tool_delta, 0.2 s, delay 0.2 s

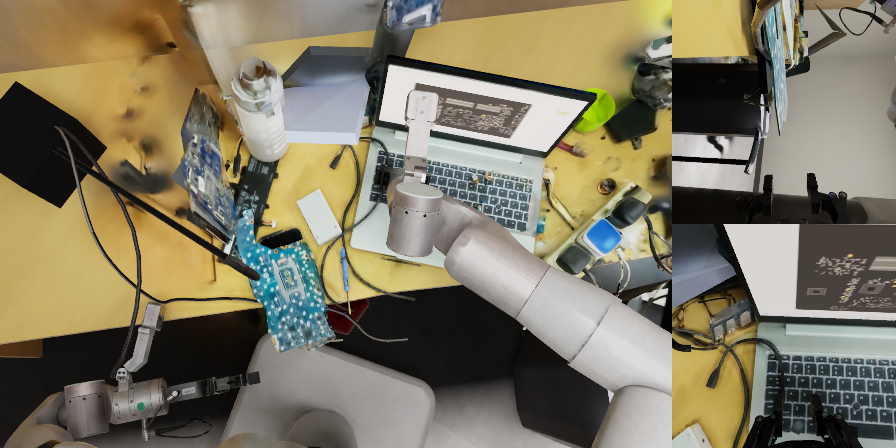R 108 903 312, 4 83 55, 99 4 -13, 26. L -140 959 -27, 98 12 18, 11 -99 4, 33. Camera 1000, 0 97 24, 100 0 0

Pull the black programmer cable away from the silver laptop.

R500496512498500500499 L481503485501500497501
